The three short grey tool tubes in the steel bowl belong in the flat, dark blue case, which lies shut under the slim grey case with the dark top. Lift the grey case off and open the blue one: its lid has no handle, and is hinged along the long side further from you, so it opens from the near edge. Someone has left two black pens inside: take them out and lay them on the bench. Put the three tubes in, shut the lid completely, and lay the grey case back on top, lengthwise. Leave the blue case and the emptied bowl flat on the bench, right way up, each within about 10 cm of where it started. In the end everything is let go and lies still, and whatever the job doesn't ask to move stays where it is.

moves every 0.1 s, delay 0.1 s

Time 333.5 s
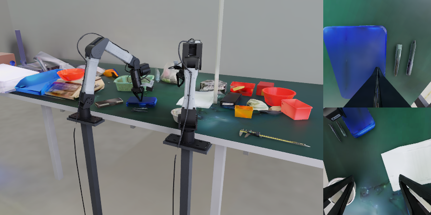C521 R530602615469593520559502581097 L464631621517599498486500401000

L495505498
L495505497
L495505498
L495505498
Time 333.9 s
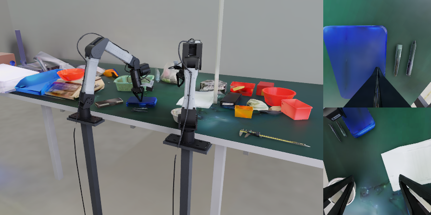C521 R530602615469593520559502581097 L464631621517598498487500401000

L495505497
L495505498
L495505498
L495505498
L495505498
L498494500
L501482502
L495471504499497502514
L493462509502495499508
L483465514503490498540
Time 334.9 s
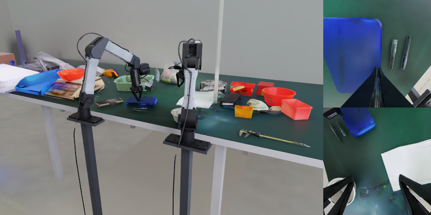C521 R530602615469593520559502581097 L461629619511599493488495401007

L472469518504486498540
L474473520505486497540
L467481515504485499540
L461487512502484501540
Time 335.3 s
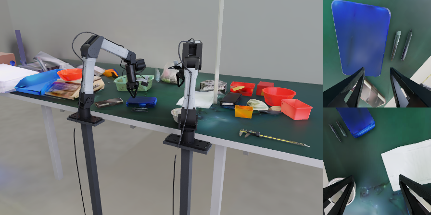C521 R530602615469593520559502581097 L454623622511599496499496400066

L459487512502484502523
L458486513502483502507
L458486512502483502500
L459487512502484502500
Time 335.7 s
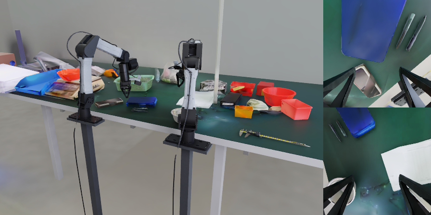C521 R530602615469593520559502581097 L441622624507600496517495401098

L458487512503484502500
L457488512503484502500
L458488511503484502500
L463490510503485502500
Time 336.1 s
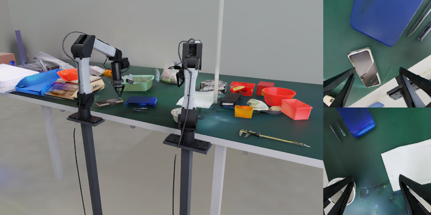C521 R530602615469593520559502581097 L427621627503600497534496406098

L468491508502487502500
L472492507502488502500
L477492506503490502500
L483495504503493501500
